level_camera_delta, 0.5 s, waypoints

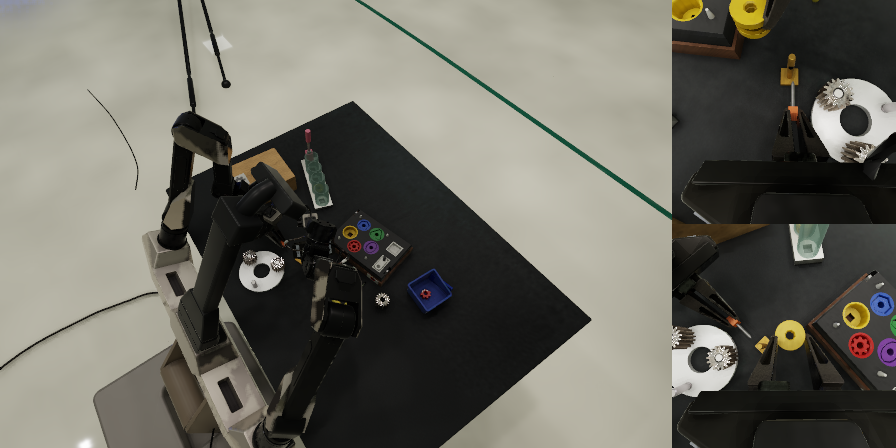R -76 954 559, -8 71 70, 99 -1 13, 37. L -179 996 586, 61 65 -45, -59 -1 -81, 11. Camera 1038, -1 84 55, 100 1 0

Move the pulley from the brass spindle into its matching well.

R577503538501474500489 L501501500500500500489
